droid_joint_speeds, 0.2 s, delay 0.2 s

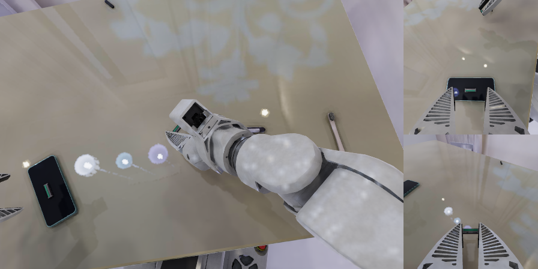R joints -2 -53 -85 -110 68 -38 8, 545 42 63, 31 64 -71, 90 -44 -1, 35. L joints 130 59 -64 -141 -29 61 -57, 331 349 109, 36 -31 -88, -73 -69 -6, 71. Camera 393 -101 580, 27 15 -95, 19 -98 -10

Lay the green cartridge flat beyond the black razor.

[-0.19, 0.14, 0.29, 0.23, 0.76, -0.02, -1.12, 1.00, 0.00, 0.00, 0.00, 0.00, 0.00, 0.00, 0.00, 0.40]
